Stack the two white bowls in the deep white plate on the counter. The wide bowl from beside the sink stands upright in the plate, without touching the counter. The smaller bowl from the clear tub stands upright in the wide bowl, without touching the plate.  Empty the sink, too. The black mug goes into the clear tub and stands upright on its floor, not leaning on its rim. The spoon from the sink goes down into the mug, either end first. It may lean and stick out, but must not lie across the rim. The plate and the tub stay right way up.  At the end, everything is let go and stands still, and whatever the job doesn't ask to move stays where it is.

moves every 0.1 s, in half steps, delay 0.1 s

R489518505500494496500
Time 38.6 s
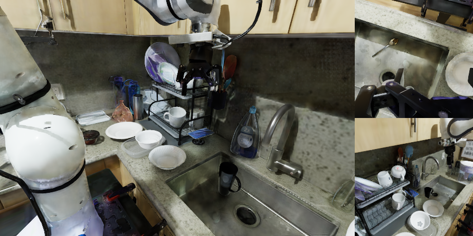C524 R515545387493596472417510555084e432463328

R477536513501486492500
R453576527502470480489
R430608536503456470489
R410630538502446464484
R399638535504444459493
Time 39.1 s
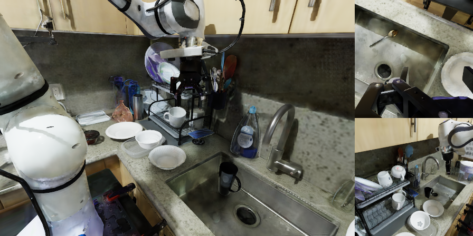C524 R509557393504596472411516542072e429463327

R399638531505442457487
R403638529507442457493
R407636530508442459487
R407636534508442461492
R408636538508444463486
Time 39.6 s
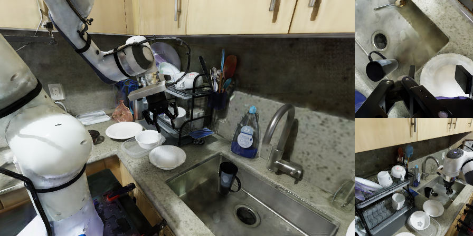C524 R490585402537591481408539507053e422464325

R406640545506444465492
R409644548505446469487
R409646554505448473493
R423624551504460483493
R439600549503472492500
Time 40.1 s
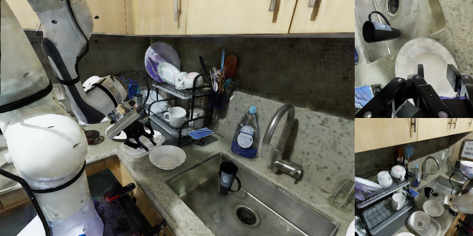C524 R474609408564577502426562475034e425464339

R467562544504488498500
R486534536
R499516524
R506504517
R507498511
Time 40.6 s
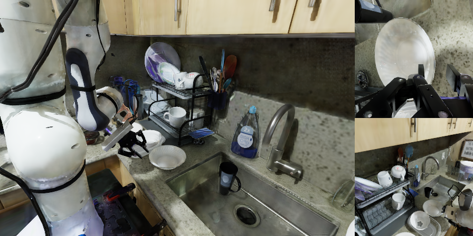C524 R467619413564576508429563469032e437466353

R509498509
R507498507
R505500506
R500502502
hold
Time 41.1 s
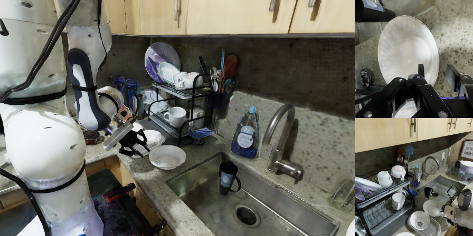C524 R468618414565575509430564470032e438467353

hold
hold
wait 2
R506508503504496500500
R513518505508492499500
R523538508516486498500
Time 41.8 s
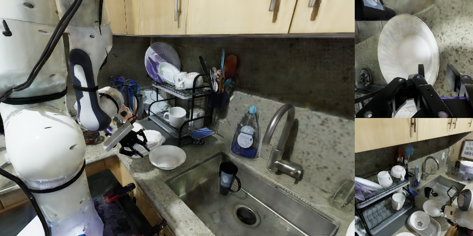C524 R468619415565575511430565470032e440467354

R533558506522482500500
R534566500518486502500
R530568495511492505500
R522556496504498504500
R516542500
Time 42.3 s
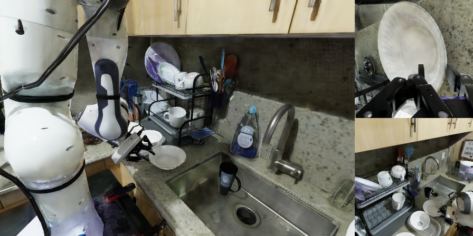C524 R474626417565571527435570471032e449471361

R510528501
R508520499
R508512495496500502492
R507508493496500500492
R507506491496500500495
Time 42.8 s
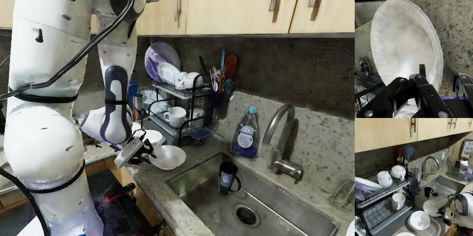C524 R475631419564571528434570472027e455474365

R507506491
R507506489
R505504491
R501504494
R498502496
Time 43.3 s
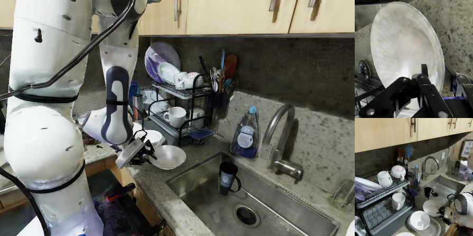C524 R476631418564572527434570472024e456475365

R494500499
R494498501
R496498500500500502476
R498498500500500502476
R500498500500500502479
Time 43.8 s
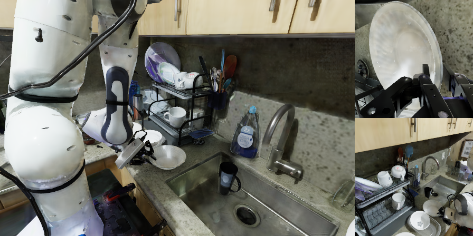C524 R476632418564572527434570471015e455475365

R502496500500500500490
R500498500500500500491
R500498500500500500491
R500498500500500500491
hold
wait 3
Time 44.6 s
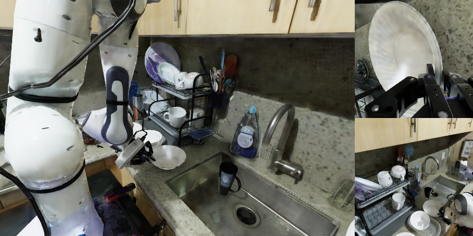C524 R476632418564572527434569471009e455474365

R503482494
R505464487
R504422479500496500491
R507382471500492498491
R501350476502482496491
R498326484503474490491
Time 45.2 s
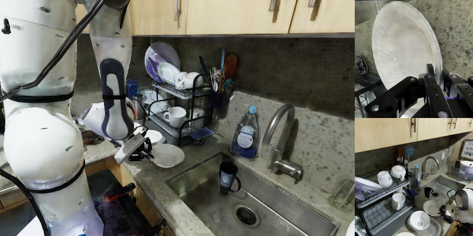C524 R473625417558576528431565467009e446470357

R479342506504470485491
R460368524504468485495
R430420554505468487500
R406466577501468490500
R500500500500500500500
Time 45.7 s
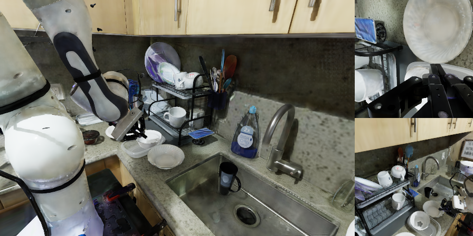C524 R465601424553574543442568455000e420464334

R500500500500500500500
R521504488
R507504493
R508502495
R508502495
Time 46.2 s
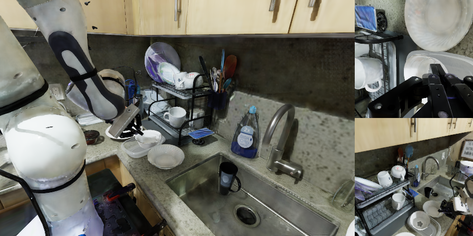C524 R462600426551574545443568454000e419464333

R508502495
R512522485498510498514
R517540472496518498507
R529580449494534501522
R533616432492550503514
R525618437492548505521
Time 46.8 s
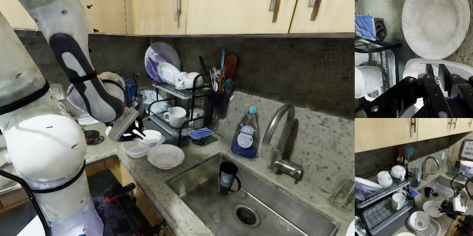C524 R465604422555573540440568458015e421464335

R516608448491542507512
R507576471493528507500
R503546492496518504500
R500526502500512502500
R502514504502510500500
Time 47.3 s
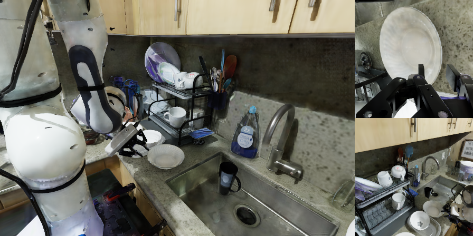C524 R467617414559577527431564467032e433465347

R502510504502508498500
R504508502500508498500
R500510502
R500508500
R500506500
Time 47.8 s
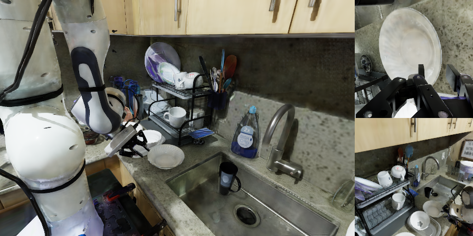C524 R467618414560576525430565469032e435465349

hold
hold
hold
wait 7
R506506503504498498500
R511514505506498497500
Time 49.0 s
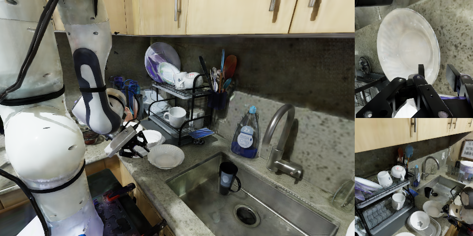C524 R467619414560577524430564470032e436466350

R517534512509496495500
R522554516512496497500
R522564518510498499500
R520568518506498503500
R518560516503500506500
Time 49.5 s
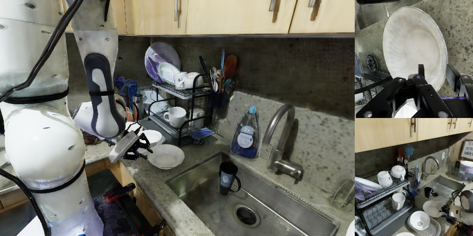C524 R472622416564571530434570473032e443468356

R516552514501500506500
R511540511
R507530507
R504522504500500504492
R504518502500498504492
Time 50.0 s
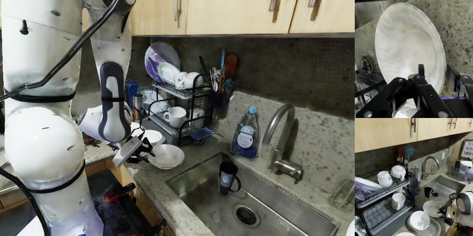C524 R473628418563572530433570473031e451472362

R506514501500498504495
R506514501
R504514500
R500510500
R498506500
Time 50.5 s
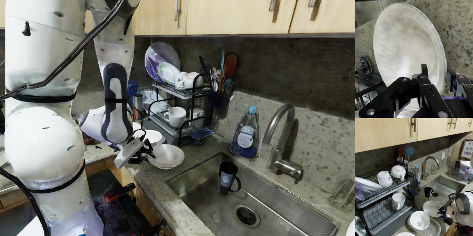C524 R474630418562572531433569473024e453473363

R496502500
hold
hold
R498498500500500500476
R498498500500500500476
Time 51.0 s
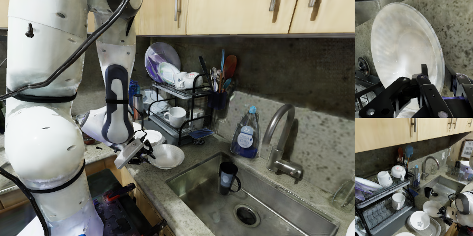C524 R474630418562572531433569473022e454473364

R498498500500500500479
R498498500500500500490
R498498500500500500492
R498498500500500500492
R498498500500500500492
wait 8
R499482494
R501468488
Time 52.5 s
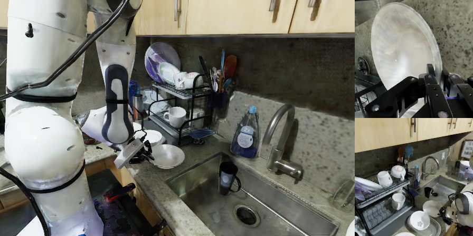C524 R474630418562573531432569473008e452473363

R502426480498496500492
R505386469498490496492
R505350475499480490492
R506326483500472486492
R489340505502468482492
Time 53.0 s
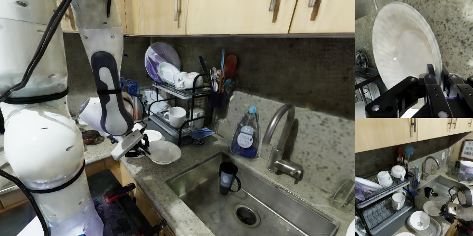C524 R469620418554578532429563468008e440467351

R472364523502466482492
R446414554502464482492
R420456579500464484492
R403492601499464488492
R391512621497464490492
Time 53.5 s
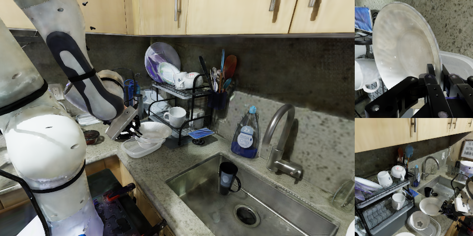C524 R457601427549574546441567454008e419464333

R390526635495464492492
R389536641493466495492
R387542645493466495492
R386546647494466497492
R387546645494466497492
